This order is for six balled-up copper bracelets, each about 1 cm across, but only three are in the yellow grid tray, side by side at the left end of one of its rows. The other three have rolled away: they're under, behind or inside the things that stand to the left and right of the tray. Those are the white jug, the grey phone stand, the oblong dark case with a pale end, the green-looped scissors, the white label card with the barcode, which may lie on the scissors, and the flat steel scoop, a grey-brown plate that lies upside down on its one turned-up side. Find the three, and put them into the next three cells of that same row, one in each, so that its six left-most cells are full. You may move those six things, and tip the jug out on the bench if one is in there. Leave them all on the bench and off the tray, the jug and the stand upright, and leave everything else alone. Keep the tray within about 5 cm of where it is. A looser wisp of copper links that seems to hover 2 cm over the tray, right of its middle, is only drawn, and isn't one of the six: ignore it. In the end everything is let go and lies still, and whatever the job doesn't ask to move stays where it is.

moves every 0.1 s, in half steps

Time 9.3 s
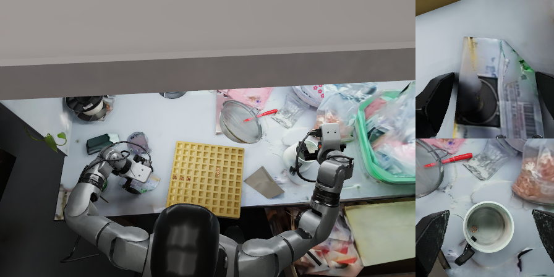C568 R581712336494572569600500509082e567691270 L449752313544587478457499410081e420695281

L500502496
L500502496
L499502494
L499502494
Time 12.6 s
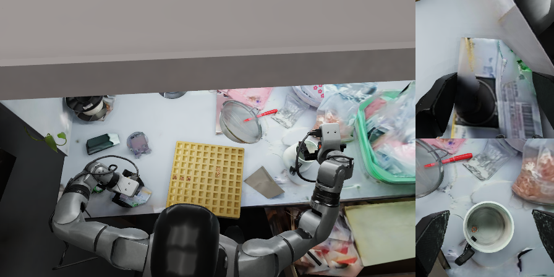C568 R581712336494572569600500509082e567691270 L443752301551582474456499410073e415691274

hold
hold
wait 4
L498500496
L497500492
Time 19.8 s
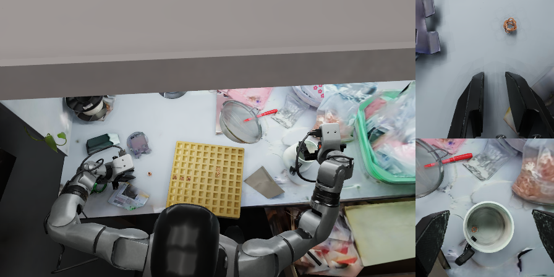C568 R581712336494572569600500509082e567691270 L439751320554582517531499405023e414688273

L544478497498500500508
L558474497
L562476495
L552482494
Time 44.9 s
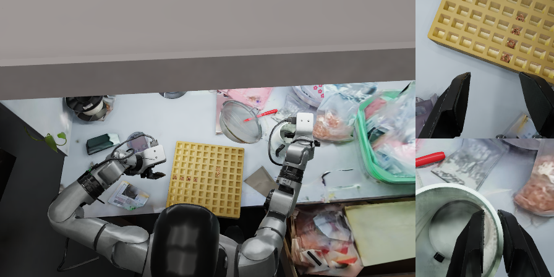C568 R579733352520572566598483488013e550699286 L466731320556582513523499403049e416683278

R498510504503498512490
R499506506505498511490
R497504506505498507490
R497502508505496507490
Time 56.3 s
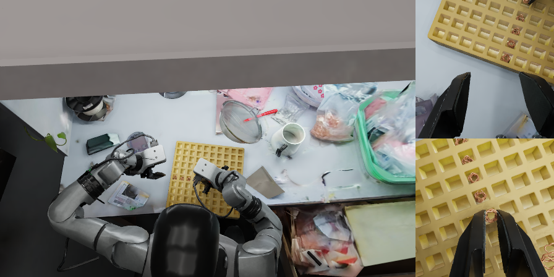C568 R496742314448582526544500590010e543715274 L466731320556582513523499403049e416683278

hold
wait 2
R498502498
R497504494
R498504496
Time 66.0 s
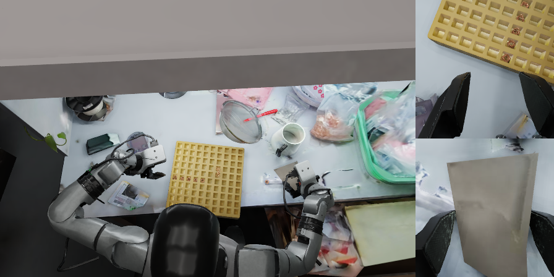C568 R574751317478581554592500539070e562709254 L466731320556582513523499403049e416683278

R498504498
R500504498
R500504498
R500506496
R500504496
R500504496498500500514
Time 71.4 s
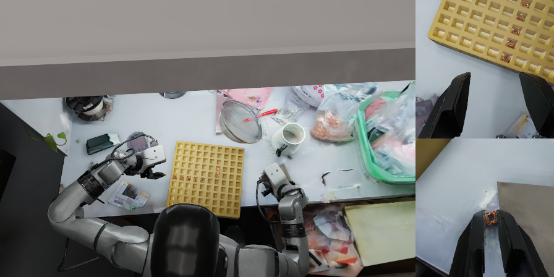C568 R550750313469583547583500555011e559712251 L466731320556582513523499403049e416683278

R462452500500482500500
R428446501502468502500
R401450496500460504500
R380462494498452504500
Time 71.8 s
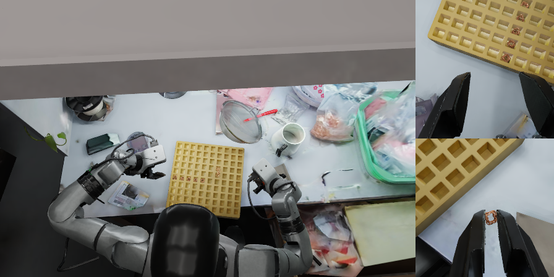C568 R538741315461582542572498570011e560710256 L466731320556582513523499403049e416683278

R372476491498448502500
R366492488496446502500
R361500486496444502500
R378506486496452500500
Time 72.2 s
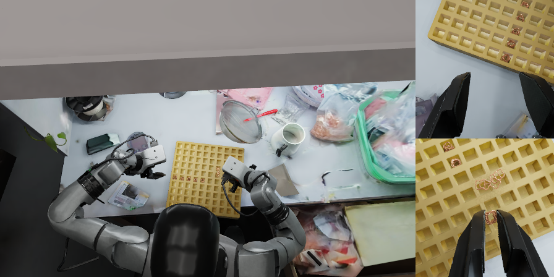C568 R514737314448581528545498589011e556710267 L466731320556582513523499403049e416683278

R398508488496458498500
R432510490496472498500
R455506495498482498500
R477504497498490500500
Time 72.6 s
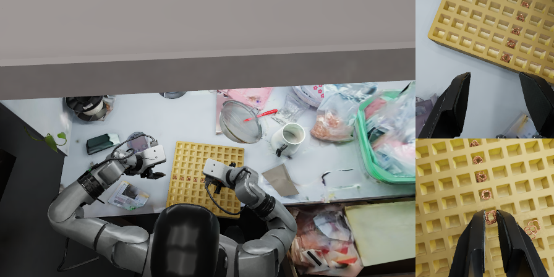C568 R502739313445582517530500596011e551710274 L466731320556582513523499403049e416683278

R490500501
hold
R498498502
R498496502
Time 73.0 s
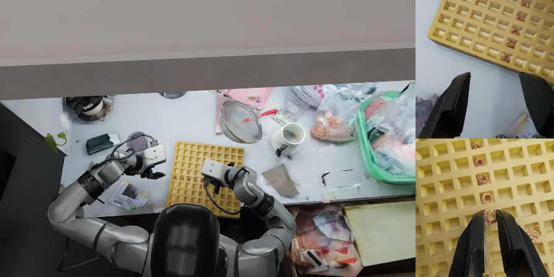C568 R502739313445582517528500596011e551710274 L466731320556582513523499403049e416683278

R498496502
R498496502
R498496502
R498496502
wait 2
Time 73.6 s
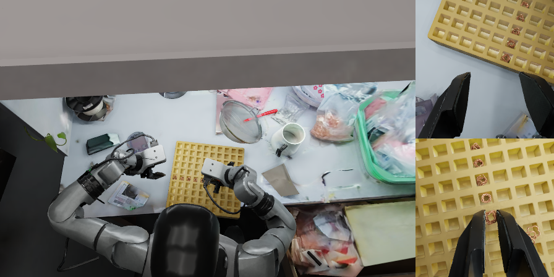C568 R502739313445582517528500596011e551710275 L466731320556582513523499403049e416683278

hold
R498504500
R498506500
R498514498
R498520496
R498520496
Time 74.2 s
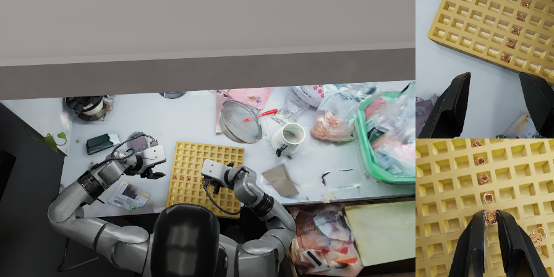C568 R501741313444581516528501596011e551710274 L466731320556582513523499403049e416683278

R498516500
R500512500
R500510500
R500506500
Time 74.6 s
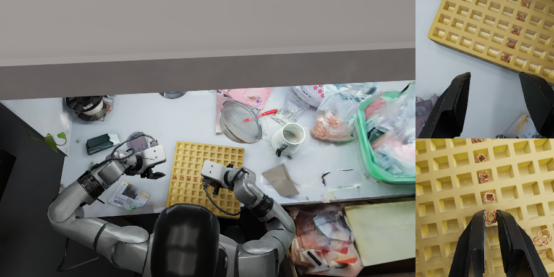C568 R501742313444581516528501596011e551711273 L466731320556582513523499403049e416683278

R500504500
hold
hold
hold
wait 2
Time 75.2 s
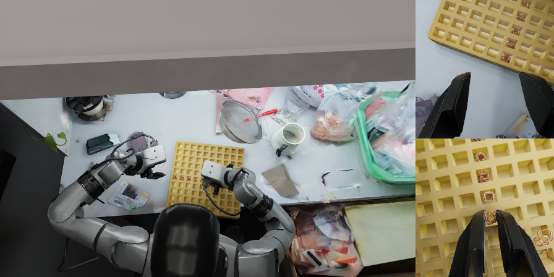C568 R501743313444581516528500596011e550711273 L466731320556582513523499403049e416683278

hold
hold
hold
R500500500500500500514
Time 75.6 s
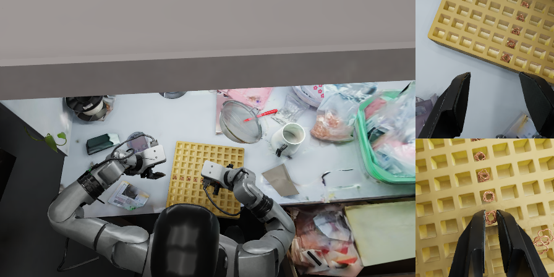C568 R501743313444581516528500596013e550711273 L466731320556582513523499403049e416683278

R500500500500500500513
R500490500500500500512
R502482500
R514470500502500500515
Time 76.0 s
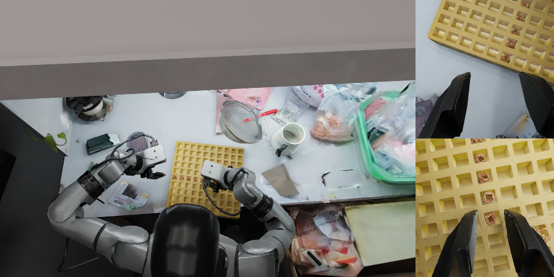C568 R502741313445582517528500596029e551710273 L466731320556582513523499403049e416683278

R528462501500500500513
R552456500500500502516
R566454498500500502510
R582460496500500504507
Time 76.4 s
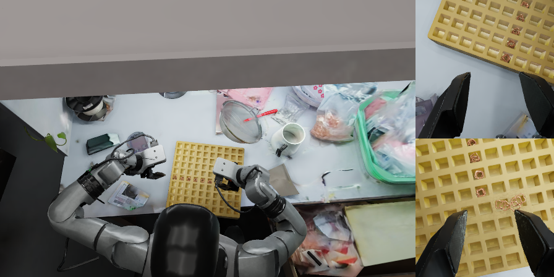C568 R512735312446583517529499596047e558706271 L466731320556582513523499403049e416683278

R586468496
R578474499
R567476504
R547482505
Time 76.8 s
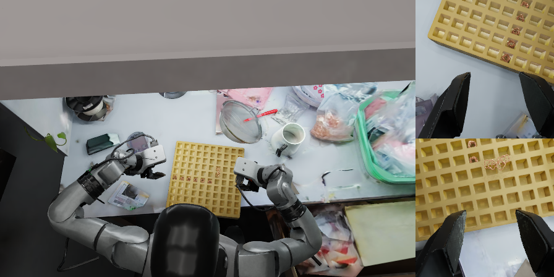C568 R526732312445582517529499596049e565702264 L466731320556582513523499403049e416683278

R535488504
R518492502e513482494
R510494501e510484497
R504496502
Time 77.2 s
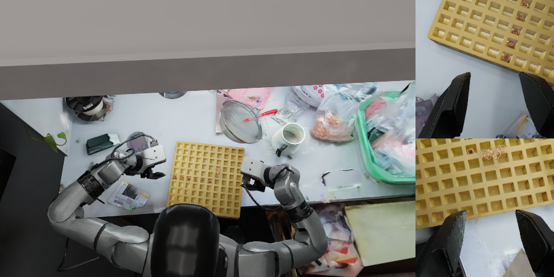C568 R529731312445582517528499596049e566699263 L466731320556582513523499403049e416683278

R500496502
R502496504
R504496504
R504496504
R504496502
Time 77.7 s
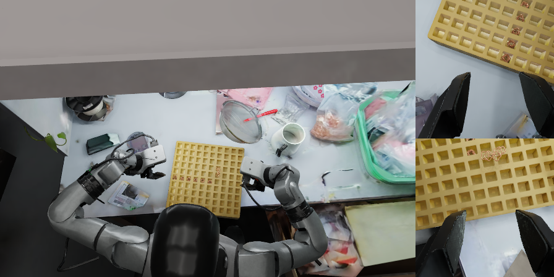C568 R528731312444581517528499596049e566699263 L466731320556582513523499403049e416683278

R504496502
R504496502
R504496502
R504496502
R504496502
R502498502
R502498502
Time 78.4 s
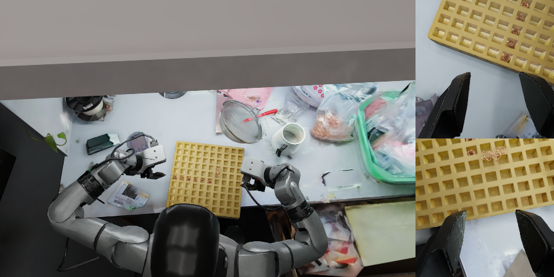C568 R529731312444581517528500596049e567699263 L466731320556582513523499403049e416683278

hold
hold
hold
hold
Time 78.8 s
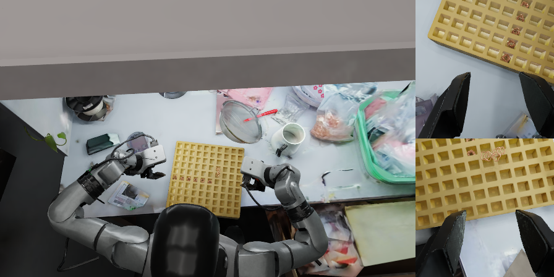C568 R529731312444581517528500596049e567699263 L466731320556582513523499403049e416683278

hold
hold
hold
hold
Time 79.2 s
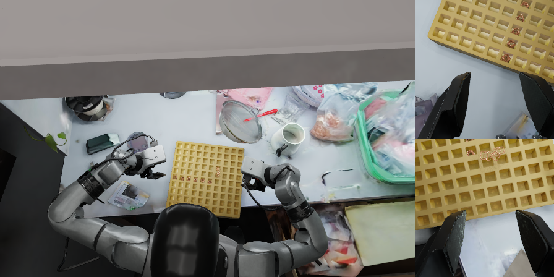C568 R529731312444581517529500596049e567699263 L466731320556582513523499403049e416683278

hold
hold
hold
hold
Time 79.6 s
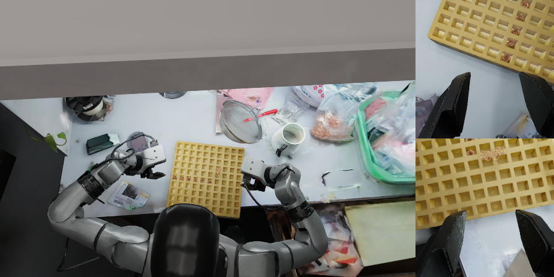C568 R529731312444581517529500596049e567699263 L466731320556582513523499403049e416683278

done
